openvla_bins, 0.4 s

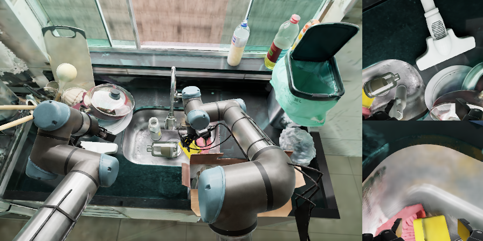R 76 131 1114, 12 79 60, -91 33 -25, 84. L -292 40 863, 9 17 98, -88 -44 16, 88. Camera 1135, 0 -47 -88

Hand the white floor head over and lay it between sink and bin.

163 86 83 163 119 128 246 128 128 128 128 128 128 254
